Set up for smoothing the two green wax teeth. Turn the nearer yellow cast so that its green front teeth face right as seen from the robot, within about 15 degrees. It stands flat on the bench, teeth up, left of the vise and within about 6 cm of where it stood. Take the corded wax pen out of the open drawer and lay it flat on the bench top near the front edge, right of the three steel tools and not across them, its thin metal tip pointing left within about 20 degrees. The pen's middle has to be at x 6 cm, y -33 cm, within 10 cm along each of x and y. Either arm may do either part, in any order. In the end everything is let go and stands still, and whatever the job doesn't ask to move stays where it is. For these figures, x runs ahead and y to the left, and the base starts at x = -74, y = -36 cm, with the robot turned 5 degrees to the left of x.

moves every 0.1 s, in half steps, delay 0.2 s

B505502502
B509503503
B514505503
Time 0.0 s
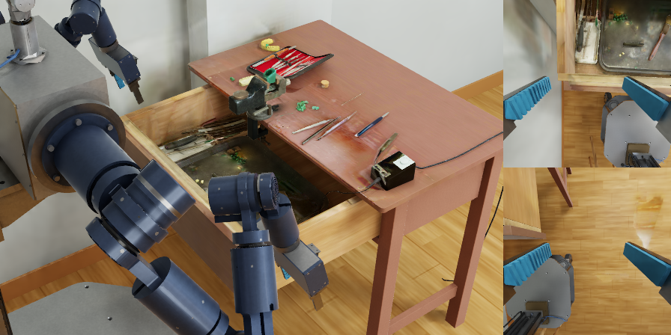C537 R527772520523595520557503418092e503752465 L420773707523596517560500420091e361753689 E500548

B517507503
B519507504
B519508504
B519508504
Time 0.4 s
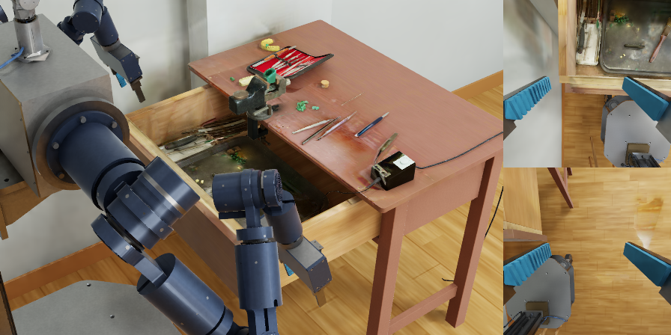C537 R530772524523595520557503418092e505752468 L421773710523596517561500421091e363753691 E500548

B519508504
B519508504
B519508504
B519508504
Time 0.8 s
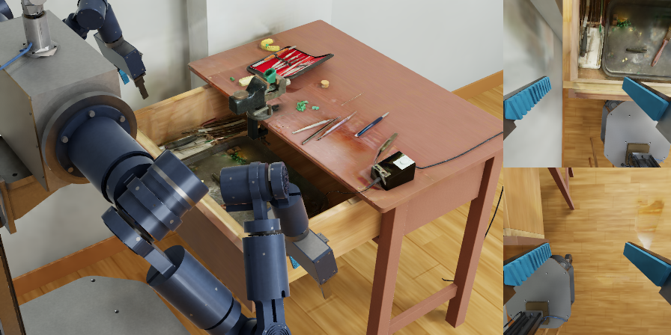C537 R532772529523595520558503418092e509752473 L423773714522596517561500421091e364753695 E500548

B519508504
B519507504
B519507503
B519507503
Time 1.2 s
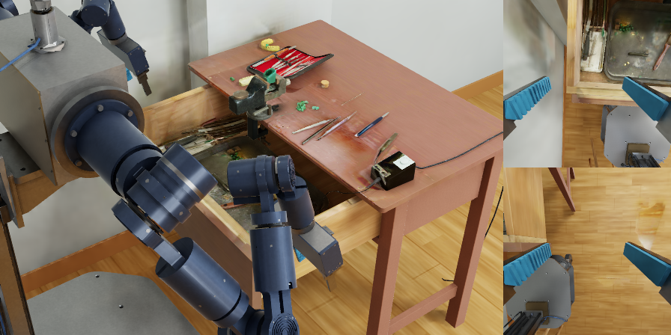C537 R535772534523595520558503419092e512752478 L424773719522596517562500421091e366753699 E500548

B519508504
B519508504
B519508504
B519508504
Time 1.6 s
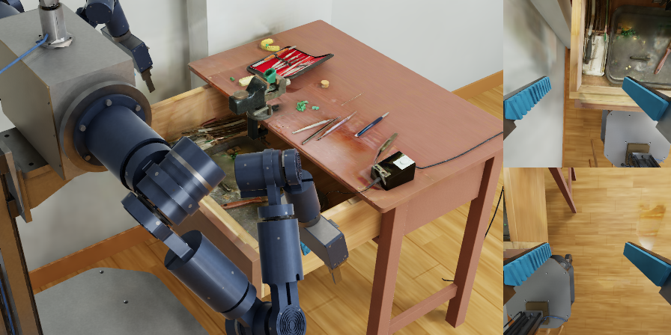C537 R538772539523595520559503419092e515752482 L426773723522596517562500422091e368753703 E500548

B519508504
B519508504
B519508503
B519508503
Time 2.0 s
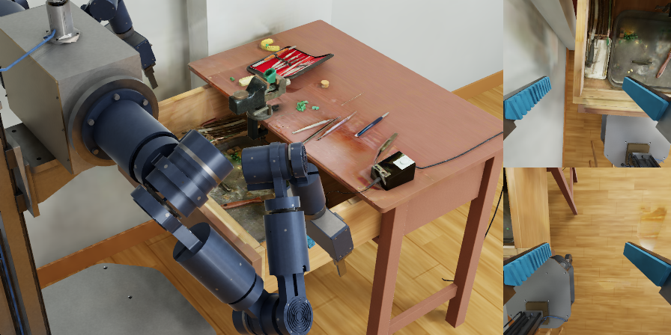C537 R541772544523595521559503419092e518752487 L428773727522596517563500422091e370753707 E500548

B519508504
B519508504
B519507504
B519507504
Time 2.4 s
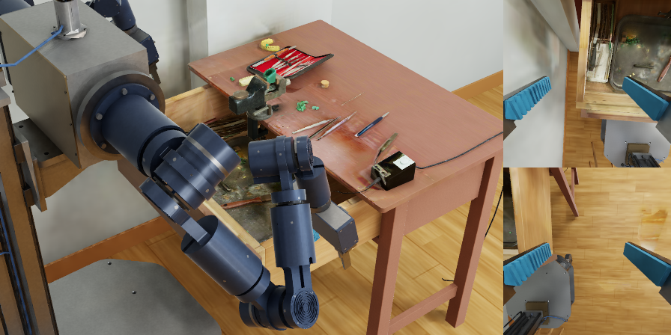C537 R544772549523595521560503420092e521752492 L429773732522596518563500423091e371753711 E500548

B519507504
B519508504
B519508504
B519508504
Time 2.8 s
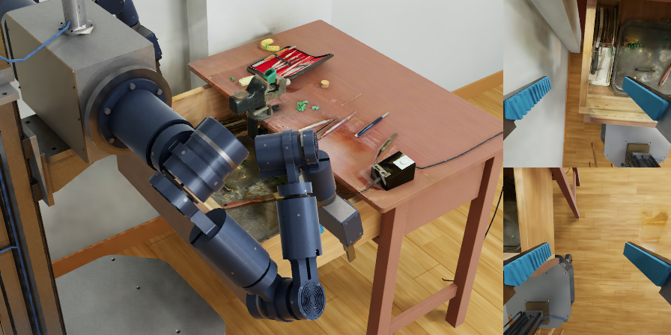C537 R547772554523595521560503420092e525752498 L431773736522596518564500423091e373753715 E500548

B519508503
B519508504
B519508504
B519508504
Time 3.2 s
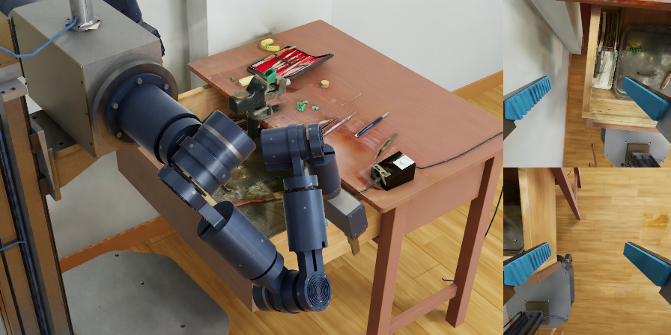C537 R549772560522595521561503421092e528752503 L432773741522596518564500424091e375753719 E500548

B519508504
B519507504
B519507504
B519507504
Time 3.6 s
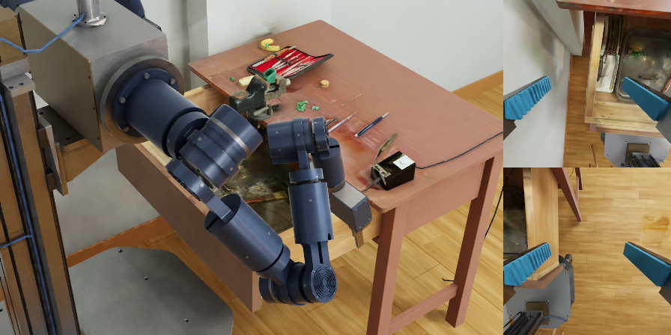C537 R552772565522595521561503421092e531752508 L434773745522596518565500424091e376753723 E500548

B519508503
B519508504
B519508504
B519508504
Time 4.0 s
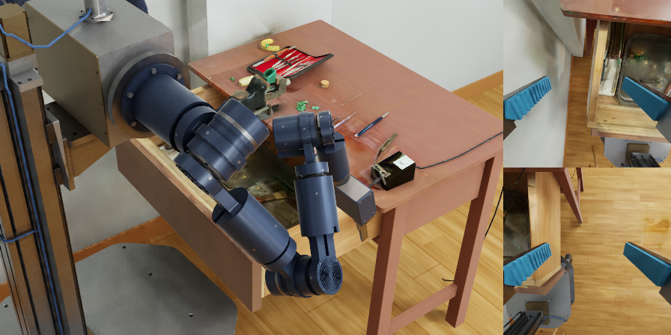C537 R555772570522595521562503422092e534752513 L435773750522596518565500424091e378753727 E500548

B518508504
B518508504
B518508503
B519507504
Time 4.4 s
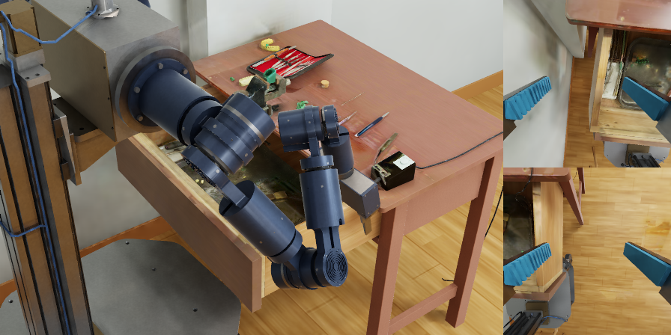C537 R557772575522595521562503422092e537752518 L436773754521596518566500425091e379753731 E500548

B519507503
B519507504
B519508504
B519508504
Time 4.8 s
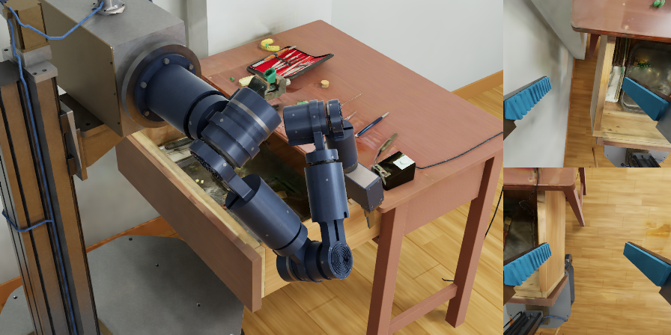C537 R560772580522595522563503422092e540752523 L438773758521596518566500425091e381753735 E500548

B519508504
B519508504
B519508504
B519508504
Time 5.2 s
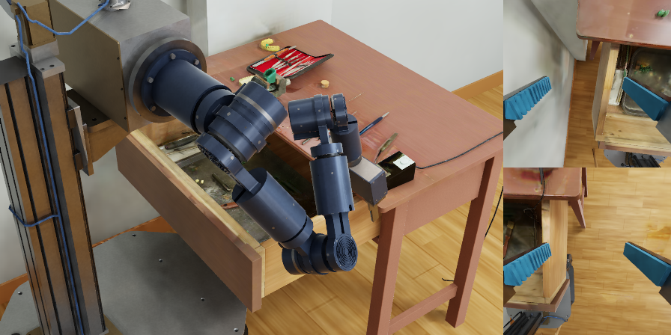C537 R562772586522595522564503423092e543752528 L439773763521596519567500426091e382753739 E500548

B519508504
B519508504
B515506503
B510504502
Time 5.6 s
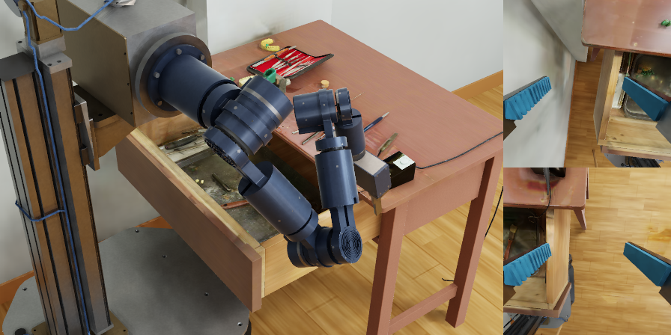C537 R565772591522595522564503423092e545752533 L440773767521596519568500426091e384753743 E500548

B505502501
hold
hold
hold
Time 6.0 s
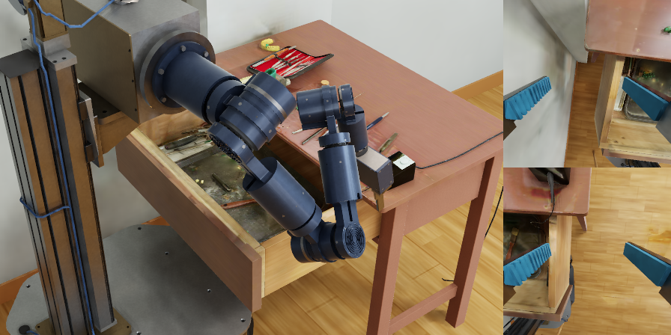C537 R566772593522595522564503423092e547752536 L441773769521596519568500426091e385753745 E500548

L507502498e506500500
L524508494497498500500e520498496
L547514488492498501500e538496493
L569516480490498502500e556492490
L587516472490498502500e569486488
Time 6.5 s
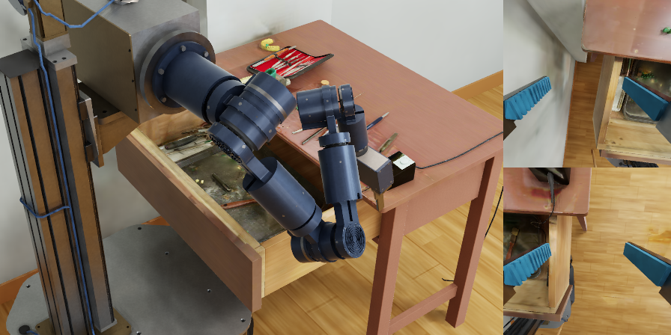C537 R566772594522595522564503423092e547752536 L446775768520597516569498427091e389753744 E500548

L601516465490500502500e578482483
L607512458490500505500e584474479
L610506452492500506500e589466476
L607502449496502505500e584464472
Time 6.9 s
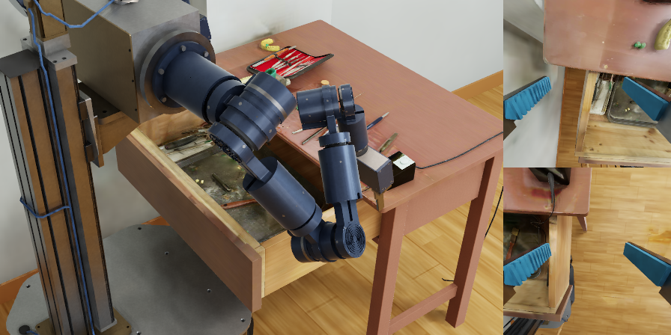C537 R566772594521595522564503424092e547752536 L466779761517598509570495428091e404749740 E500548

L598498447499504504500e579460473
L588492449500504506500e572458472
L576490455502504504500e563458473
L559490461503504503500e548464478
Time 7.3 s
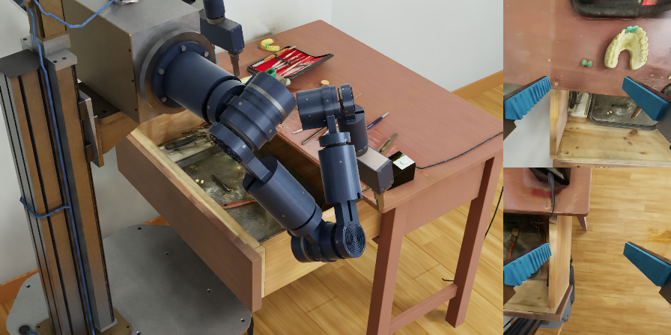C537 R566772594521595522564503424092e547752536 L488779750512599506568497427091e421741735 E500548

L540492471505502504500e536472483
L524494484e522482490
L510498495e508494497
hold
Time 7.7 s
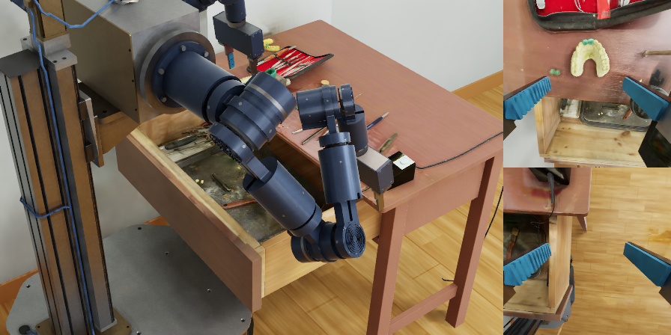C537 R566772594521595522564503423092e547752536 L497778743510599509567500426091e429735731 E500548

hold
hold
hold
R500500500500500500460 L508506507500502500490
R500500500500500500460 L515514513499502502490
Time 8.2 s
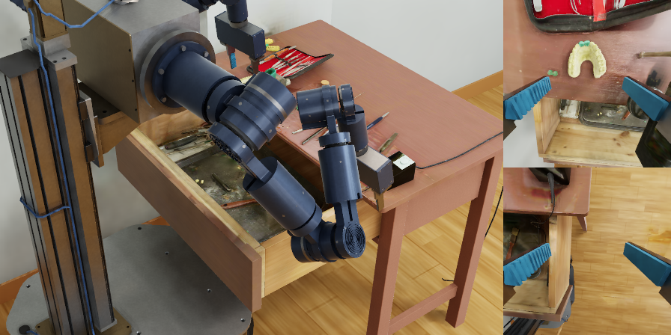C537 R566772594521595522564503423092e547752535 L497778743510599509567500426091e430734731 E500548

R500500500500500500460e518480476 L517516514
R500500500500500500464e523474470 L514510512500502500500
R503500497500500500479 L508516507
R500500500500500500493 L505524504
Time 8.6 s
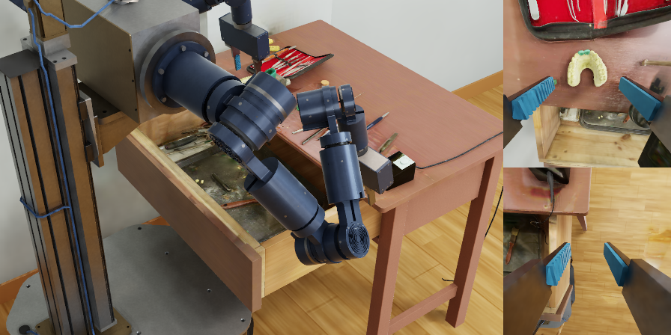C537 R566773593521595521564503423027e549750533 L501781746509599509566500425083e431733732 E500548

L503522503
Re523470470 L502522501
Re526468467 L500520500
L500518500
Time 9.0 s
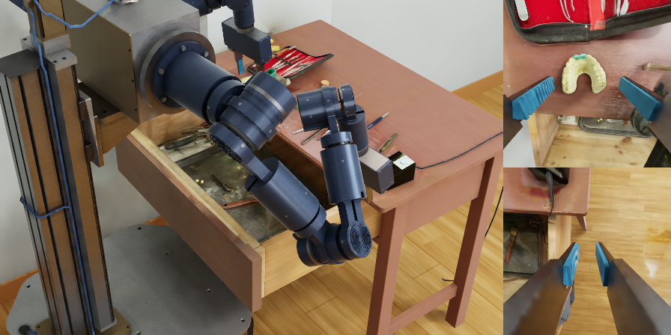C537 R566773594521595522564503423021e550749532 L502785746510599508566499425083e431733732 E500548

L500516500
L500512500
Re518476479 L499510502
Re516480482 L498506499500500500460
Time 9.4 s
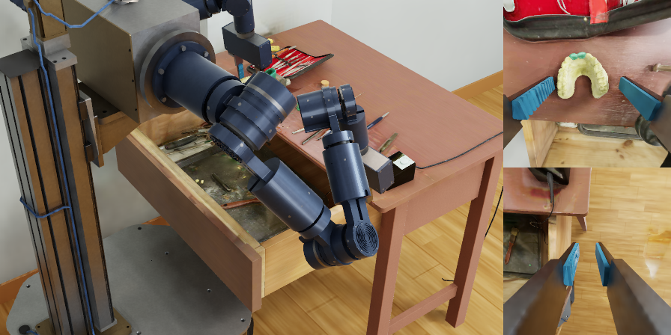C537 R566773593522595521564503423021e552746529 L502788746510599508566499425083e430734731 E500548

L498502499500500500460
L500500500500500500460
L500500500500500500460
L500500500500500500460
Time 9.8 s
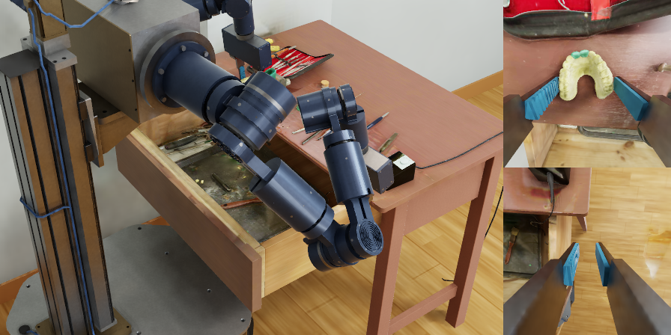C537 R566773594521595522564503424021e553744527 L502789746510599508566499425067e430735731 E500548

L500496500500504500490
L500490500500508500490
L499490502500506500490
L499494502
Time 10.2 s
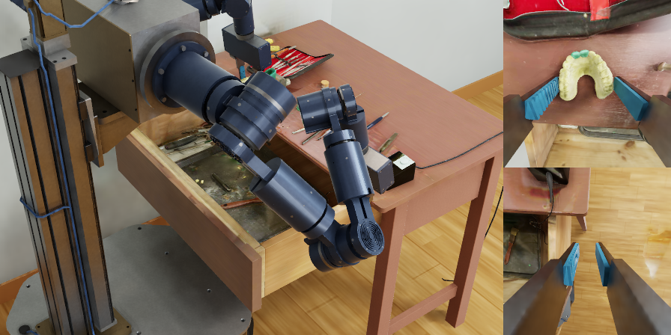C537 R566773593522595521564503423021e554744527 L502788746510599508564499423067e429735732 E500548

Re509486489 L499496502500518500490
Re510484488 L497496500500534500490
L497496500500536500490
L497498500500538500490
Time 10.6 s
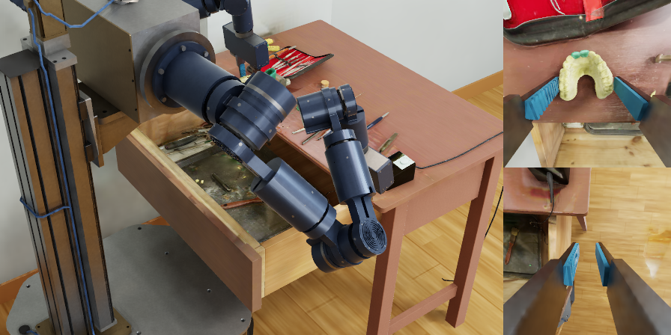C537 R566773593522595522564503423021e555743526 L501787746511599506552499414067e428734734 E500548

L497498500498538499490
L496496502498536499490
L496496502500536500490
L497496500500536500490
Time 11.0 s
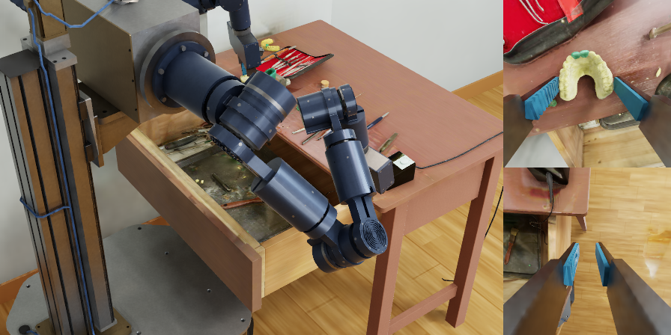C537 R566773593522595522564503423021e555742526 L500787746513599502525499403067e426734738 E500548

L497496500500536500490
Re507490492 L499496502500536500490
Re507490492 L499498502500520500490
L499498502500520500490
